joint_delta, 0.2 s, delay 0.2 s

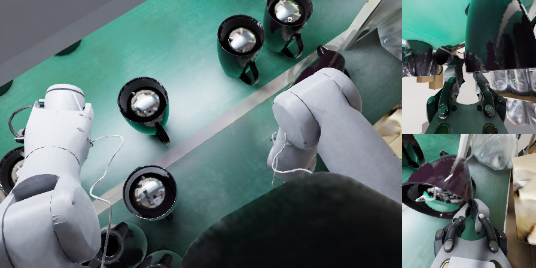R joints 10 -94 -96 -100 150 9 -67, 350 -447 87, 40 -83 -39, -77 -53 34, 5. L joints -21 -96 85 -53 25 -51 -24, 574 320 182, 20 61 -77, -92 38 6, 18. Camera 184 38 1045, 26 -13 -96, -45 -89 0

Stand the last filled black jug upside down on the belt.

R577492493410476479503495 L427504496452507481516501
